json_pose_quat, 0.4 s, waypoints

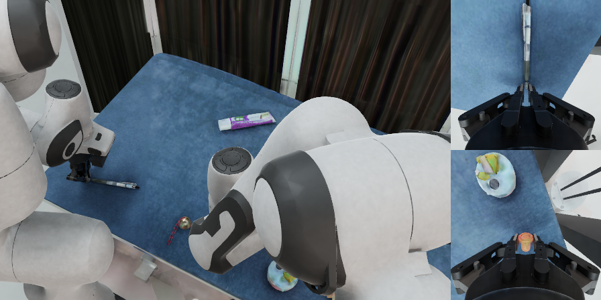R 278 38 45, 0 0 -100, -92 40 0, 28. L 286 475 23, -4 12 -99, -96 -29 0, 9. Camera -125 -158 986, 54 28 -79, 46 -89 0
{"right": {"position": [0.278, 0.038, 0.045], "rotation": [0.003, 0.547, -0.837, 0.001], "gripper": 0.028}, "left": {"position": [0.286, 0.475, 0.023], "rotation": [0.036, -0.802, 0.594, 0.051], "gripper": 0.009}}

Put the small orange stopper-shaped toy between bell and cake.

{"right": {"position": [0.277, 0.038, 0.030], "rotation": [0.005, 0.545, -0.838, -0.002], "gripper": 0.000}, "left": {"gripper": 0.000}}
